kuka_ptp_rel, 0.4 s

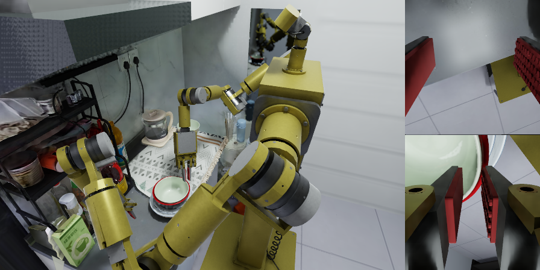R joints -43 114 -160 70 53 -84 -57, 331 130 138, -19 39 -90, -69 -71 -17, 13. L joints -123 -58 112 -112 -62 119 -29, 414 431 169, -4 -22 -98, -25 -94 22, 59. Camera 9 740 830, 31 -76 -56, -93 -38 0

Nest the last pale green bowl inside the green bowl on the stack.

R: PTP_REL {A1 -1.35, A2 -8.97, A3 6.23, A4 12.55, A5 0.45, A6 -7.04, A7 -0.66}
R: GRIP(19.8)
L: GRIP(59.7)
